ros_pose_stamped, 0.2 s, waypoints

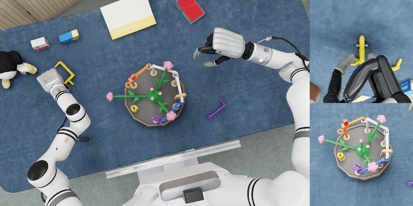R 401 -160 260, -36 75 -55, 46 65 60, 37, tips -22 98 120, -38 130 139, -30 83 79, -44 83 63, -60 81 54. L 498 383 22, 12 -32 -94, 86 51 -7, 27, tips 18 97 122, 42 121 140, 32 81 77, 43 81 61, 56 86 48. Camera 225 42 1008, 10 -2 -99, -24 -97 0
right_pose: {position: {x: 0.4008, y: -0.1601, z: 0.2602}, orientation: {x: -0.142, y: -0.869, z: -0.391, w: 0.268}}
right_gripper: {position: 0.0367}
right_thumb: {thumb_x: -0.0222, thumb_y: 0.0982, thumb_z: 0.1199}
right_index: {index_x: -0.0376, index_y: 0.1299, index_z: 0.1395}
right_middle: {middle_x: -0.0305, middle_y: 0.0827, middle_z: 0.0791}
right_ring: {ring_x: -0.0442, ring_y: 0.0834, ring_z: 0.0632}
right_little: {little_x: -0.0602, little_y: 0.0810, little_z: 0.0540}
left_pose: {position: {x: 0.4983, y: 0.3831, z: 0.0217}, orientation: {x: 0.481, y: 0.859, z: -0.115, w: 0.132}}
left_gripper: {position: 0.0269}
left_thumb: {thumb_x: 0.0178, thumb_y: 0.0967, thumb_z: 0.1217}
left_index: {index_x: 0.0417, index_y: 0.1211, index_z: 0.1397}
left_middle: {middle_x: 0.0316, middle_y: 0.0805, middle_z: 0.0767}
left_ring: {ring_x: 0.0428, ring_y: 0.0807, ring_z: 0.0613}
left_little: {little_x: 0.0560, little_y: 0.0860, little_z: 0.0484}

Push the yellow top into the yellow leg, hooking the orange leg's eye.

right_pose: {position: {x: 0.4018, y: -0.1595, z: 0.2605}, orientation: {x: -0.141, y: -0.869, z: -0.391, w: 0.269}}
right_gripper: {position: 0.0413}
right_thumb: {thumb_x: -0.0217, thumb_y: 0.0994, thumb_z: 0.1183}
right_index: {index_x: -0.0375, index_y: 0.1288, index_z: 0.1393}
left_pose: {position: {x: 0.5002, y: 0.3809, z: 0.0132}, orientation: {x: 0.479, y: 0.861, z: -0.116, w: 0.128}}
left_gripper: {position: 0.0235}
left_index: {index_x: 0.0417, index_y: 0.1212, index_z: 0.1397}
